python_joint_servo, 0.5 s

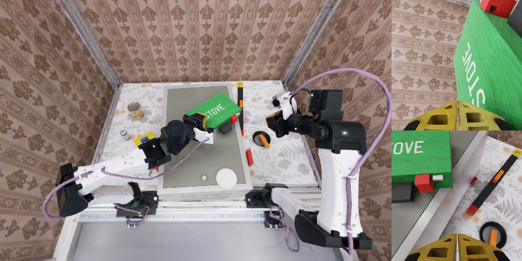R joints -4 59 88 -77 -26 -26, 227 -244 341, 62 41 -67, 54 -84 -1, 0. L joints -62 69 53 7 -21 73, 263 -13 305, 78 -60 -17, -28 -10 -95, 0. Camera -108 3 845, 50 3 -87, 0 -100 -3
right.servo_j([-0.078, 1.035, 1.531, -1.336, -0.456, -0.446])
right.gripper.move(0.000)
left.servo_j([-1.084, 1.212, 0.923, 0.126, -0.368, 1.266])
left.gripper.move(0.000)

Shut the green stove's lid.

right.servo_j([0.655, 0.919, 1.290, -1.046, 0.277, 0.225])
left.servo_j([-1.066, 1.168, 1.123, -0.224, -0.383, 1.102])
left.gripper.move(0.015)
